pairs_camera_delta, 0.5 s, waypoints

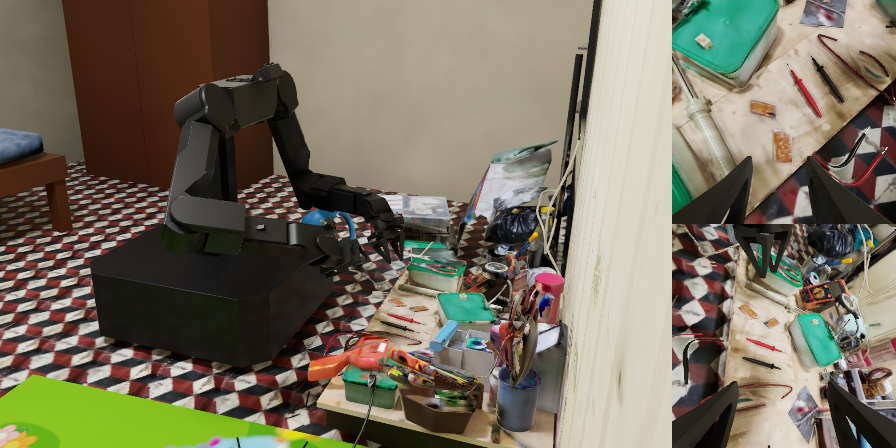R 52 104 1629, 65 26 71, 74 -40 -53, 69. L 177 105 1861, 32 91 -26, -87 18 -46, 41. Base. Camera 878, 0 -94 -34

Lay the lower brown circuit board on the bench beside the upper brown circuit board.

R: position x=+0 y=+0 z=+0 rotation rx=+0.1 ry=+0.0 rz=-0.1 grip=+1 | L: position x=-1 y=-2 z=-1 rotation rx=-0.3 ry=+0.0 rz=+0.0 grip=+1 | base forward=+0 left=+0 turn_left=+0.0
